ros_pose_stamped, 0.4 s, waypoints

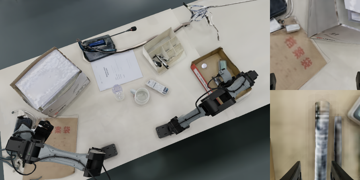R 132 -605 57, 25 7 -97, 17 -98 -2, 37. L 207 423 266, 52 5 -85, 54 -79 28, 97. Camera 3 11 1331, 22 -8 -97, -34 -94 0
right_pose: {position: {x: 0.1317, y: -0.6045, z: 0.0570}, orientation: {x: -0.988, y: -0.086, z: -0.126, w: 0.022}}
right_gripper: {position: 0.0371}
left_pose: {position: {x: 0.2072, y: 0.4227, z: 0.2656}, orientation: {x: 0.910, y: 0.316, z: 0.262, w: 0.063}}
left_gripper: {position: 0.0975}

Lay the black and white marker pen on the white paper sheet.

right_pose: {position: {x: 0.1318, y: -0.6049, z: 0.0594}, orientation: {x: -0.988, y: -0.091, z: -0.126, w: 0.019}}
right_gripper: {position: 0.0361}
left_pose: {position: {x: 0.0841, y: 0.4847, z: 0.3357}, orientation: {x: 0.787, y: 0.558, z: 0.228, w: -0.131}}
left_gripper: {position: 0.0979}
